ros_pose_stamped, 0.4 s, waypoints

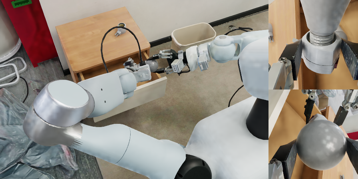R 481 34 538, 47 78 -42, 49 16 86, 58. L 521 92 506, 61 -46 -64, -70 5 -71, 46. Camera -124 414 1393, 51 -25 -82, -44 -90 1
right_pose: {position: {x: 0.4813, y: 0.0335, z: 0.5376}, orientation: {x: 0.361, y: 0.761, z: 0.537, w: 0.053}}
right_gripper: {position: 0.0582}
left_pose: {position: {x: 0.5211, y: 0.0917, z: 0.5063}, orientation: {x: -0.555, y: 0.717, z: -0.407, w: 0.113}}
left_gripper: {position: 0.0457}

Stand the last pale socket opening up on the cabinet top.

right_pose: {position: {x: 0.4743, y: 0.0223, z: 0.5461}, orientation: {x: 0.358, y: 0.760, z: 0.540, w: 0.054}}
right_gripper: {position: 0.0172}
left_pose: {position: {x: 0.5219, y: 0.0933, z: 0.5052}, orientation: {x: -0.557, y: 0.717, z: -0.403, w: 0.114}}
left_gripper: {position: 0.0000}
